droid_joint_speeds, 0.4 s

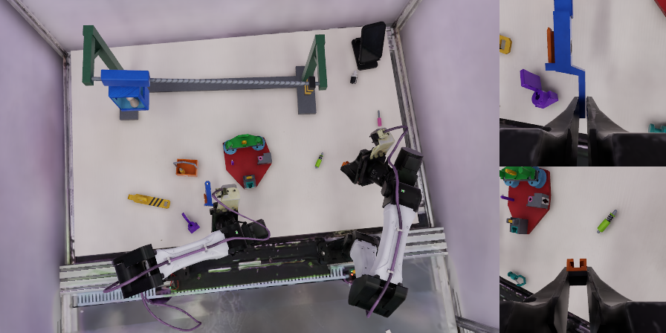R joints -25 60 51 -50 -44 -12, 240 -291 185, 62 48 -62, 18 -86 -48, 18. L joints -76 90 58 -62 -44 -74, 147 99 94, 65 22 -73, 4 -97 -26, 6. Camera 40 21 1391, 19 -3 -98, -10 -99 1

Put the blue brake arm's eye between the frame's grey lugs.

[0.42, 0.11, 0.23, -0.16, 0.33, 0.65, 1.00, -0.10, -0.03, 0.08, 0.03, -0.14, 0.69, 1.00]
